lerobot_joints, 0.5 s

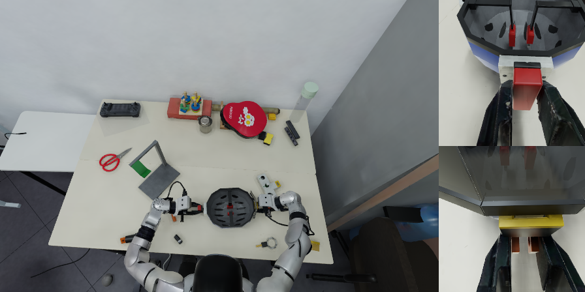R joints -81 -48 126 55 88 -38 75, 318 -139 57, -10 73 -67, 99 12 -1, 19. L joints -32 55 -25 11 -36 5 -69, 290 100 83, 11 -92 -39, -99 -13 2, 20. Camera 46 19 1061, 49 2 -87, 7 -100 2
{"right_j1.pos": -80.6, "right_j2.pos": -47.8, "right_j3.pos": 126.4, "right_j4.pos": 54.9, "right_j5.pos": 88.4, "right_j6.pos": -38.2, "right_j7.pos": 75.4, "right_grip.pos": 23, "left_j1.pos": -31.6, "left_j2.pos": 55.0, "left_j3.pos": -24.7, "left_j4.pos": 10.6, "left_j5.pos": -35.9, "left_j6.pos": 5.1, "left_j7.pos": -69.1, "left_grip.pos": 24}

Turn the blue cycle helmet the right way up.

{"right_j1.pos": -80.3, "right_j2.pos": -48.3, "right_j3.pos": 126.2, "right_j4.pos": 54.5, "right_j5.pos": 88.5, "right_j6.pos": -39.2, "right_j7.pos": 74.5, "right_grip.pos": 8, "left_j1.pos": -32.3, "left_j2.pos": 54.3, "left_j3.pos": -25.3, "left_j4.pos": 9.2, "left_j5.pos": -35.6, "left_j6.pos": 6.6, "left_j7.pos": -67.7, "left_grip.pos": 8}
